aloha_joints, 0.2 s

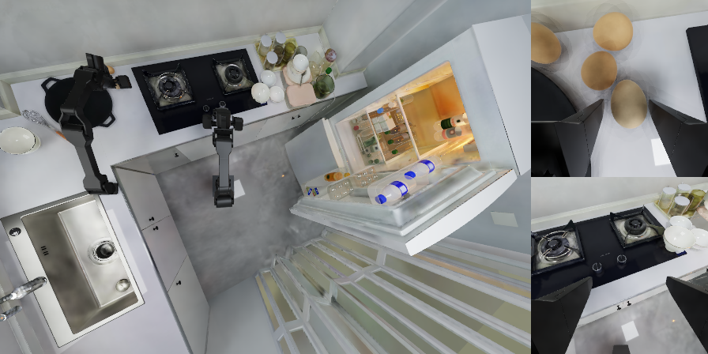R joints 0 70 73 -45 0 0, 350 -306 280, 75 -1 -66, 0 -100 1, 86. L joints -4 148 130 -46 -8 -14, 597 288 27, 44 10 -89, 21 -98 -1, 52. Camera -12 -295 1115, 6 -26 -96, -3 -97 26
[-0.069, 2.584, 2.265, -0.808, -0.135, -0.244, 0.61, -0.005, 1.217, 1.275, -0.781, 0.004, -0.003, 1.00]

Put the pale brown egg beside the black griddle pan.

[-0.078, 2.470, 2.208, -0.853, -0.138, -0.252, 0.61, -0.005, 1.217, 1.275, -0.781, 0.004, -0.003, 1.00]
